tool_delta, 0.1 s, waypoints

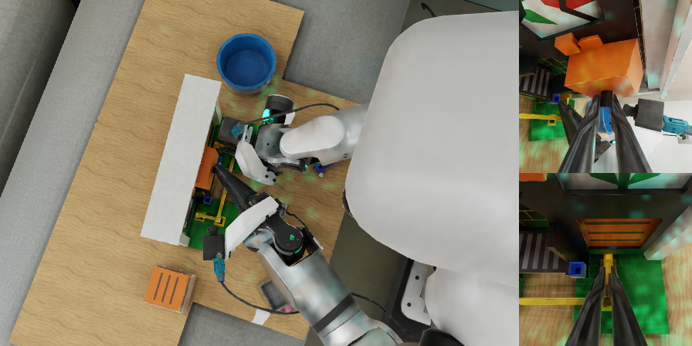R -54 909 213, -74 65 18, 23 0 97, 3. L -56 826 152, -63 21 74, 8 -94 33, 10. Camera 955, 0 98 18, 100 0 0

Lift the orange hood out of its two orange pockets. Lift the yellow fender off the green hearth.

R513507480500500501497 L490506481500501501490
